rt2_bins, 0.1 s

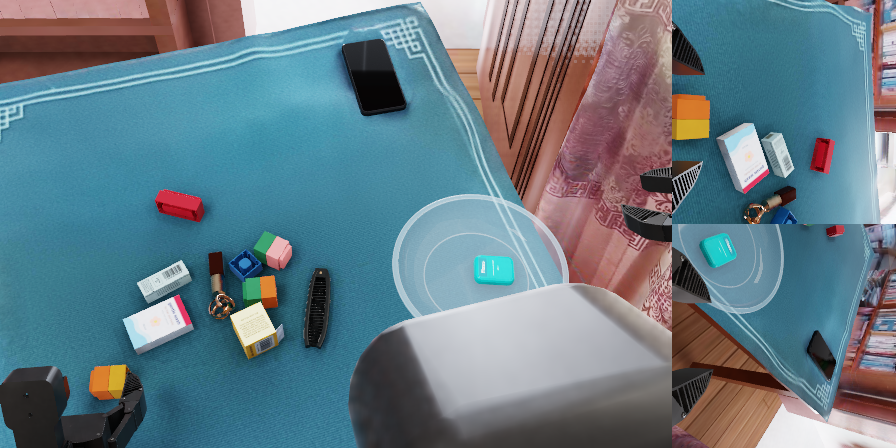R 389 -406 129, 70 50 -51, 59 -81 0, 54. L 365 290 62, 79 -17 -59, -21 -98 0, 71. Camera 12 102 870, 51 -15 -85, -28 -96 0

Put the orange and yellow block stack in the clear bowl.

0 128 128 128 128 128 128 109 130 128 124 128 128 128 66
